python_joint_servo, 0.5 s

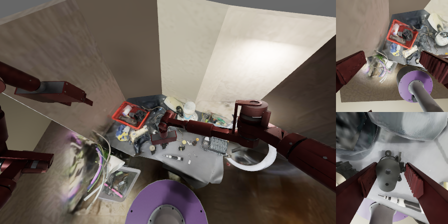R joints -5 105 -10 -42 67 66 54, 505 19 26, 0 0 -100, 19 -98 0, 43. L joints 9 66 -63 -113 -46 127 -45, 566 396 444, 31 -4 -95, -1 -100 4, 92. Base. Camera 262 -2 866, 52 -1 -85, 0 -100 1
right.servo_j([-0.093, 1.826, -0.179, -0.734, 1.173, 1.155, 0.940])
right.gripper.move(0.043)
left.servo_j([0.154, 1.158, -1.095, -1.968, -0.811, 2.211, -0.784])
left.gripper.move(0.092)
base.move(0.000, 0.000, 0.000)

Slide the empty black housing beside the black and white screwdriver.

right.servo_j([-0.087, 1.788, -0.187, -0.815, 1.160, 1.157, 1.114])
right.gripper.move(0.039)
